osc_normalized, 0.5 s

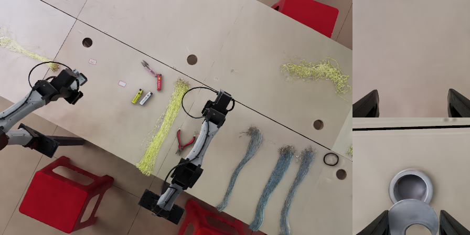R 522 -348 66, 28 0 -96, -2 -100 0, 47. L 298 259 95, 22 -6 -97, -26 -97 0, 65. Camera 290 -242 1523, 8 2 -100, 46 -89 2

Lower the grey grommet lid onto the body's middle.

[0.096, -0.004, -0.059, -0.004, 0.014, -0.002, 0.94, 0.000, 0.000, 0.000, 0.000, 0.000, 0.000, -0.35]
